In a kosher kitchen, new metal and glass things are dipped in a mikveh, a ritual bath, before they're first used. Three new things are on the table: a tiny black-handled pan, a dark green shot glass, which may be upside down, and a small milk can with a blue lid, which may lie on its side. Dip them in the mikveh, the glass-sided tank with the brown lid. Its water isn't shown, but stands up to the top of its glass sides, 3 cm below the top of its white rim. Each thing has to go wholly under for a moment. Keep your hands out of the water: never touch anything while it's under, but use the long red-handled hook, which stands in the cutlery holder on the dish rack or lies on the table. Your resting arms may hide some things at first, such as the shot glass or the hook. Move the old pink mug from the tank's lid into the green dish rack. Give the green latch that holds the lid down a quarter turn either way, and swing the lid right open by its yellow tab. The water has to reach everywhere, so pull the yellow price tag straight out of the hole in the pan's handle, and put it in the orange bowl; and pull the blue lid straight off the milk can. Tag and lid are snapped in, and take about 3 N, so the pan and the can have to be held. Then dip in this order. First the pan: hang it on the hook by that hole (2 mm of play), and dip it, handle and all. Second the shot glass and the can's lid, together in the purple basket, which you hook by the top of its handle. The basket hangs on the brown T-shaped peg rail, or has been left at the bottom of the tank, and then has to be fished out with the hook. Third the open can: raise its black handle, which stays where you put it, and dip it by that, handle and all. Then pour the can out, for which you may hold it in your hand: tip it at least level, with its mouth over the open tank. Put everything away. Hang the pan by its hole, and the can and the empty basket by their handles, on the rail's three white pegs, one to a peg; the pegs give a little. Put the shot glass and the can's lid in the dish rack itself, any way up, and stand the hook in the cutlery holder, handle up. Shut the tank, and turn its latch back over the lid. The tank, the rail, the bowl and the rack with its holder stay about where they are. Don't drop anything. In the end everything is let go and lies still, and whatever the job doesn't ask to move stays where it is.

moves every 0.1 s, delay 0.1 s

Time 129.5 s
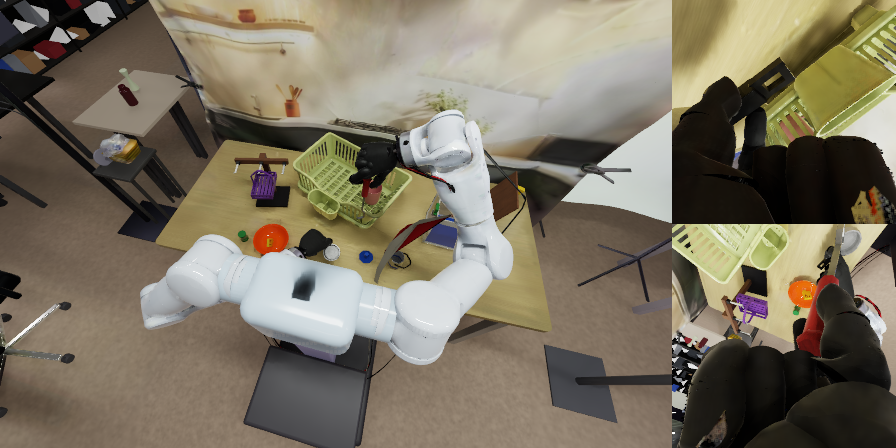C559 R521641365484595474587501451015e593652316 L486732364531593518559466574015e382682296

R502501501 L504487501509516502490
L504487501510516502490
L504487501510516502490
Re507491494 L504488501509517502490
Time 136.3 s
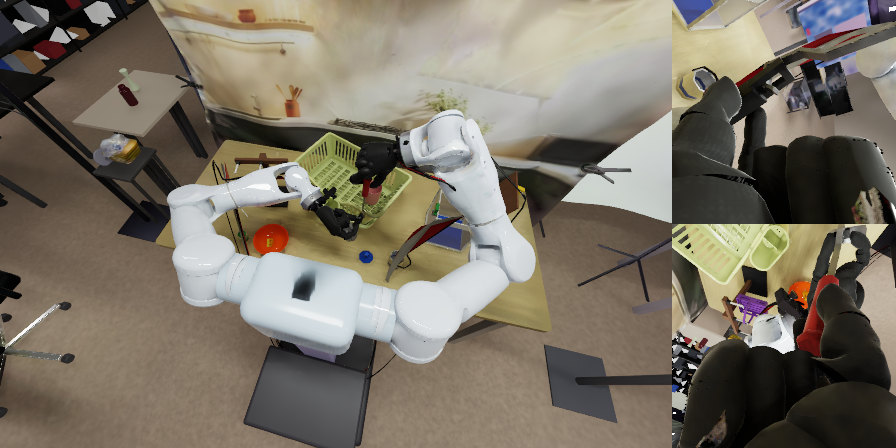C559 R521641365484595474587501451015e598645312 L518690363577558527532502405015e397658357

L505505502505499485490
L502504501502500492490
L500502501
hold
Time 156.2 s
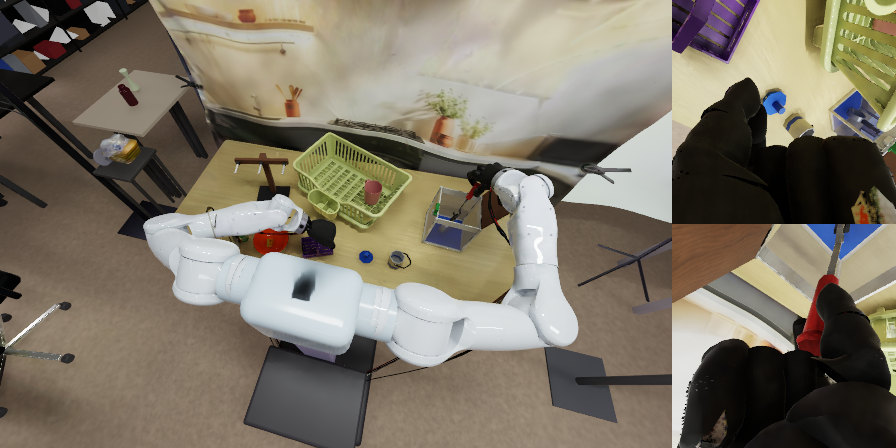C559 R621681393470595510474502404015e609649278 L491723364498600499599502488000e382665339

hold
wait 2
R500498500 L503493500504506496514
R500496500 L507486499508511492507
R500491500 L507485498510512491500
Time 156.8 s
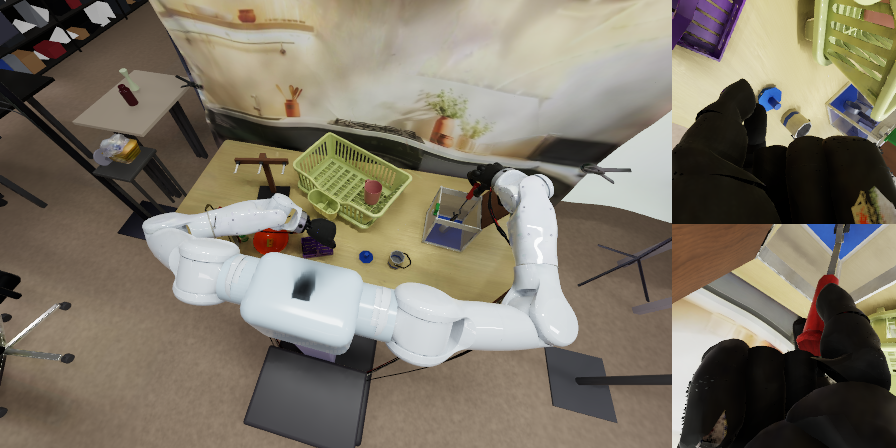C559 R621681393470595510474502404015e609649278 L493721365503600504598498482004e381664339

R499487501 L507486498510513492500
R499480501 L507486498509513492505
R499474501 L507485499510512491506
R498467502 L506486499510512492506
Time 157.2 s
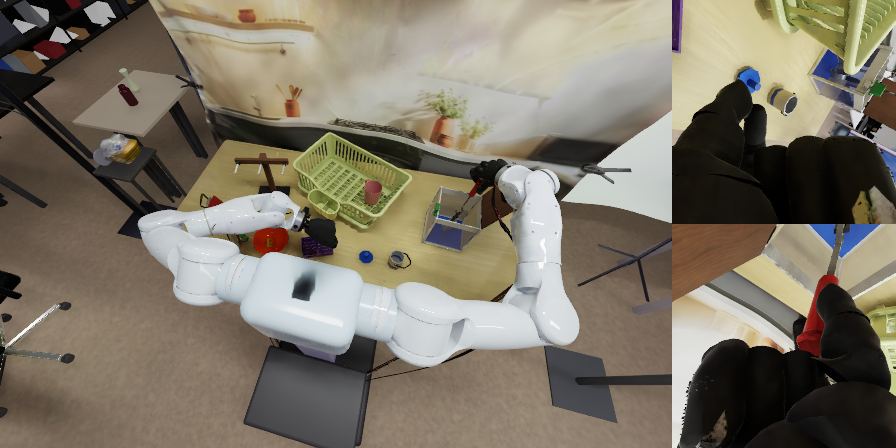C559 R621674393470595509473501404015e609648280 L497713364521596519591488460006e380661339

R498464502 L507486498510512492505
R499462502 L507486500509512492506
R500461501 L506487499509512493505
R499473502 L504492501506507495500
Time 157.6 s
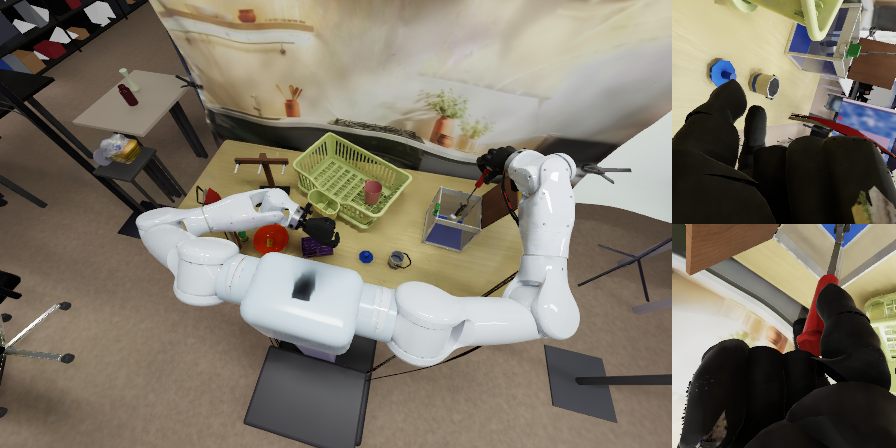C559 R621662393470595509473501404015e609646283 L499707364535590527582485444012e380660340

R499473502 L505492499505507495505
R498469501 L506489499508510493505
R499474502 L505492499506507495500
R497474500 L505492500506508495505
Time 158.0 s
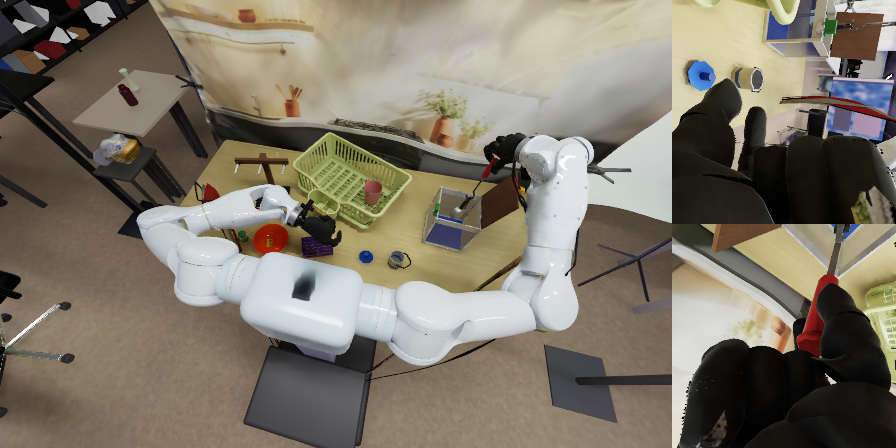C559 R621650393471595509473501404015e609643287 L501703364546583531573485433016e380659341

R496469497500498500490 L507487499508511492505
R496475499 L505492500505507495500
R493477496501497500490 L505492500506507495505
R488474492500495500490 L507487500509511493505
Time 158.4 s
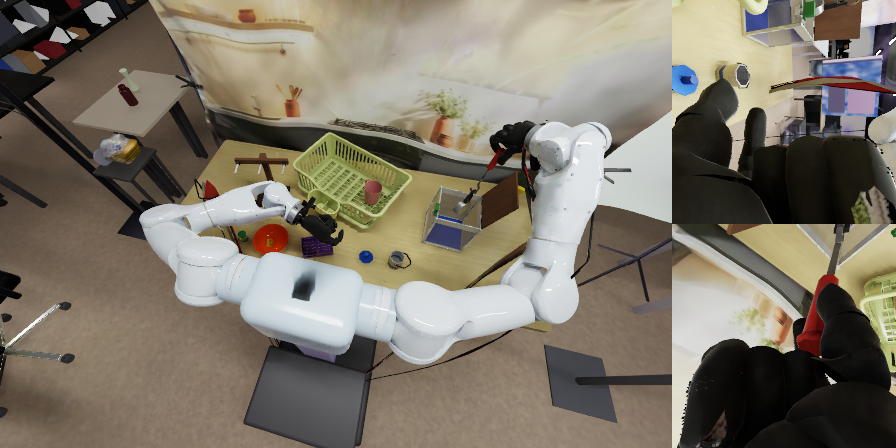C559 R619640391470595508476501403015e609640290 L504698363558575532561486422021e382660343

R482471488501492500490 L508485501509512492506
R478476484501490500490 L508485502509511492505
R485485487500493499490 L505491501506507495500
R482489486500493499490 L505491501506506495505
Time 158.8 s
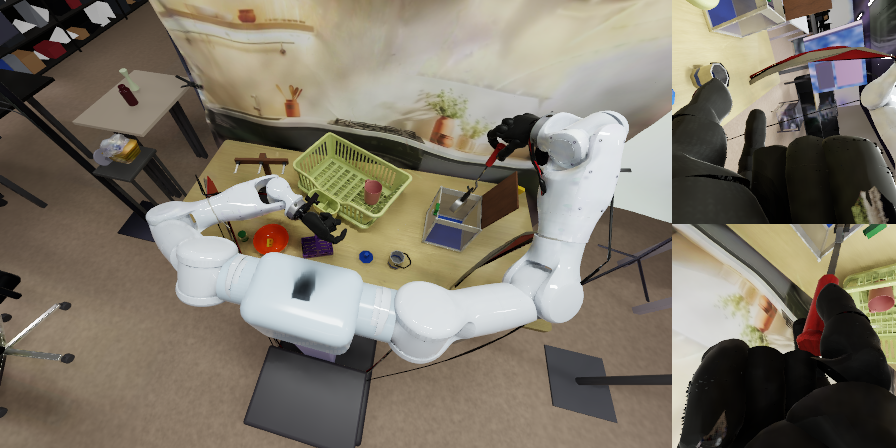C559 R613631387469595506486501401015e609638290 L506693363569565531548490413026e385660346

R474490483500490499490 L506489500507508494505
R476490483501490499490 L506489501506508494500e509507504
R475494484501490499490 L506490501506508494505e509506505
R472496482500489499490 L506490501506508494505
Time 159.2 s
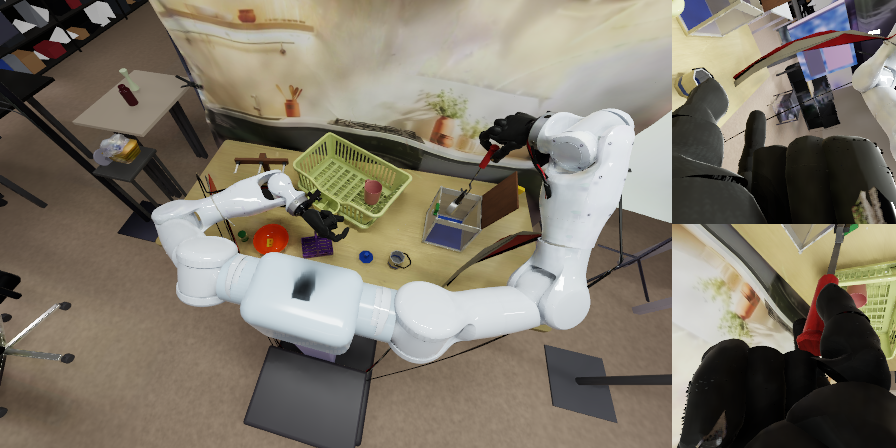C559 R603627380468595502499502400015e610637287 L508689363578556528537495407030e388662348

R471497482499488499490 L506490501507508495500
R470498484500488499490 L504494501504504497500
R468500485500488499490e502494487 L502498501
R468501486500488499490e502493488
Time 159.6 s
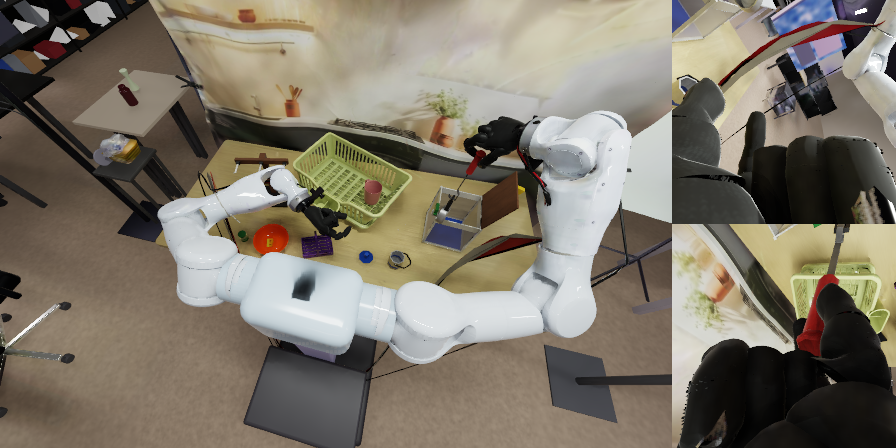C559 R591626373469595497516502401015e611636283 L510686363583549525529500404032e390662350

R469502487500488499490
R467503488500487500490
R467504489500488499490 Le499493503
R466505490500488499490 Le498492503
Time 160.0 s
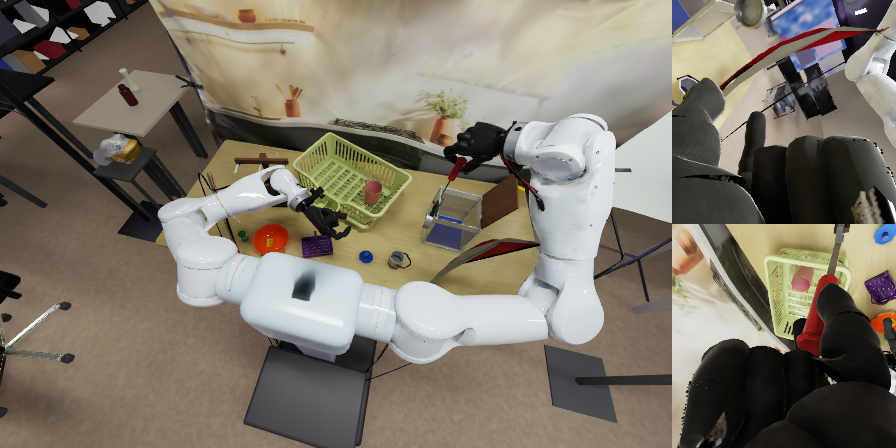C559 R577627368470595491533502406015e611635281 L510685363584549525529500404032e390662350

R464505491500487500490 L499501500
R465505492500487500490
R465507493500487500490
R464508494500486500490
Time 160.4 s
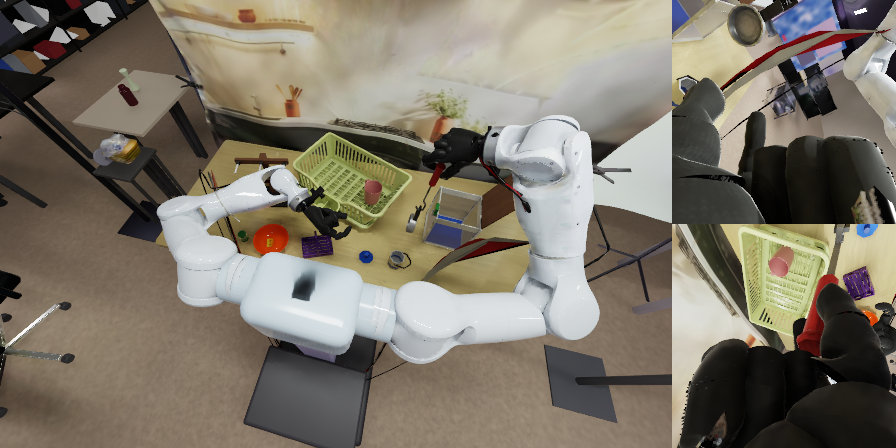C559 R562629364472595486551502414015e610636284 L510685363583549525529500404032e390661350

R464508495500487499490
R464509497500487499490
R464509498500487500490
R464510499500487500490 Le499493502
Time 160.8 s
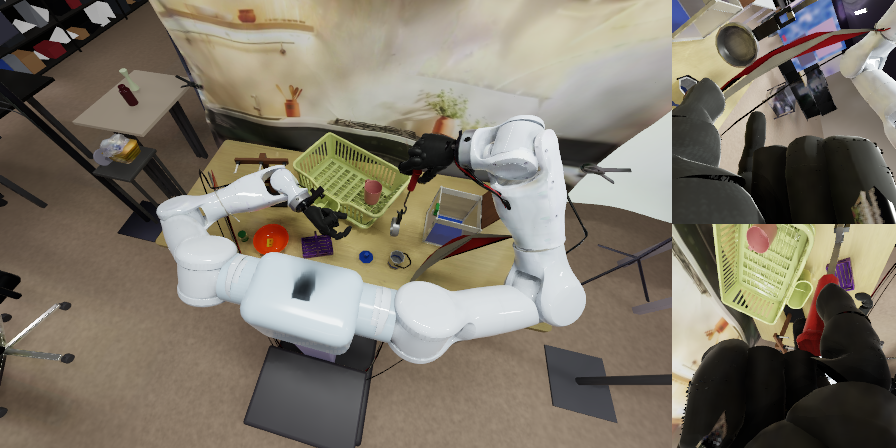C559 R549632363475595482564502423015e609638290 L510686363583549525529500404032e390660351

R464510500500487500490 Le498493503
R464511502500486500490
R469510502500488500490
R474509502500491500490
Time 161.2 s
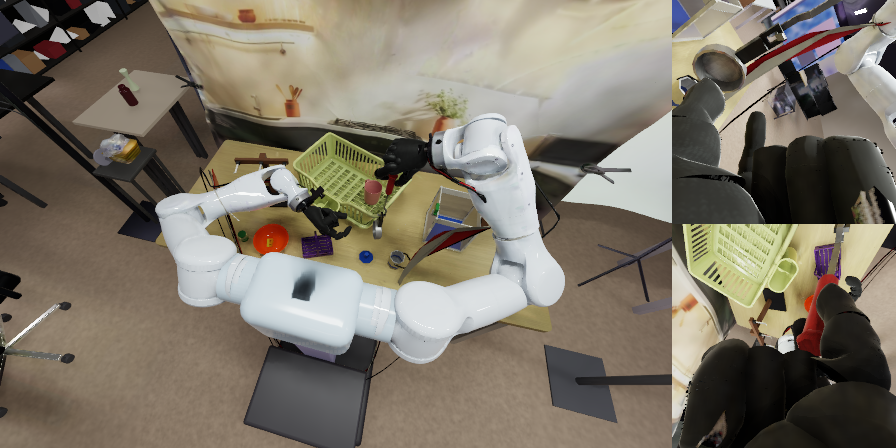C559 R534636364479595477578502438015e605642301 L510685363583549525529500404032e390659351

R479507503500492500490
R481506503500493500490
R485505503500495500490
R491503501500497500490
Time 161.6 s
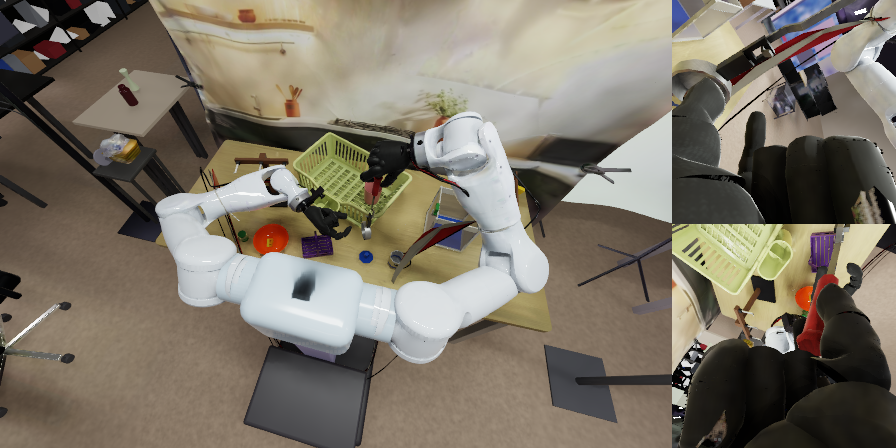C559 R526639365481595475584502445015e602644307 L510686363583549525529500404032e390659351

R493502501500497500490
R493503501500497500490
R492503501500497500490
R492503501500497500490 Le499494502
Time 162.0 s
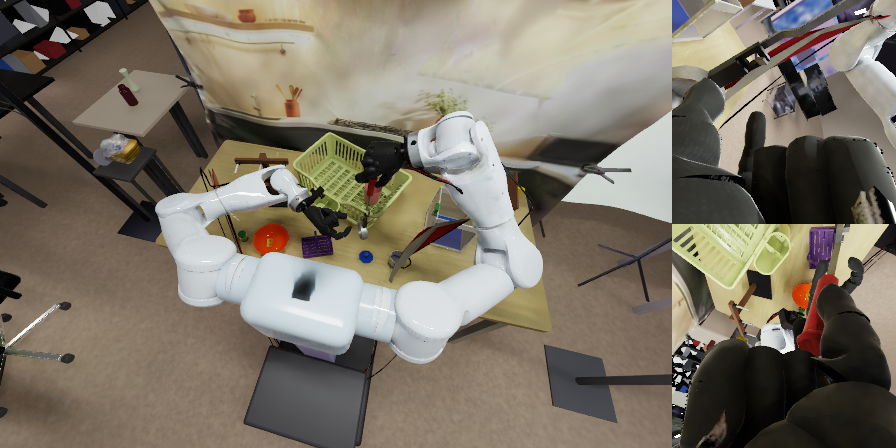C559 R524640365482595475585502448015e600644309 L510685363583549525529500404032e390659351

R493503501 Le499494502
R494502501500498500490
R494502501500497500490
R496502501
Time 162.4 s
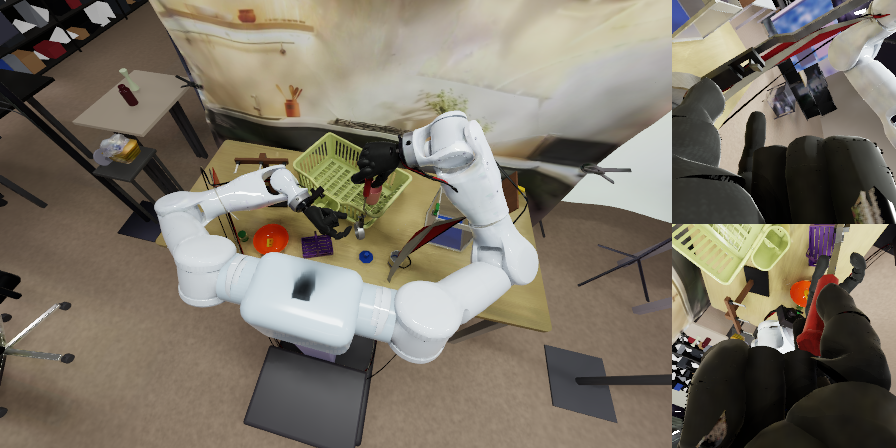C559 R521641365483595474587502451015e599645311 L510685363583549525529500404032e390657352

hold
hold
hold
hold
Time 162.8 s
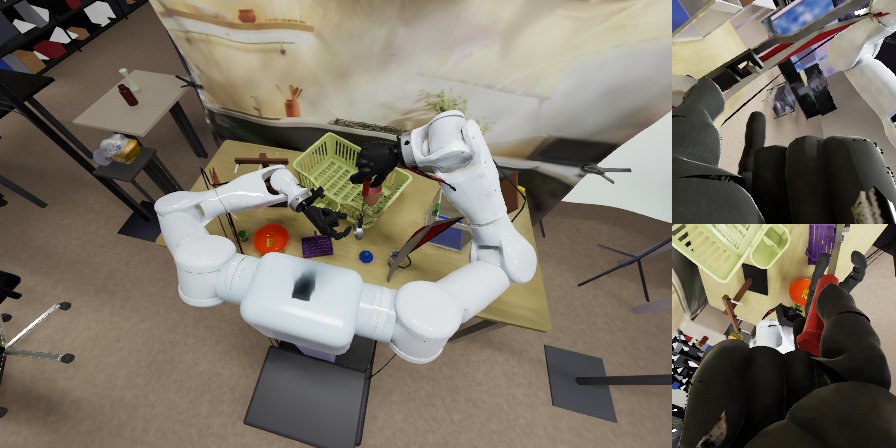C559 R521641366483595474587502452015e599645311 L510686363583549525529500404032e390658352

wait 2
L508505504500502500500
L515509506500504501500
L516510506500504501500
L513508506501503501500
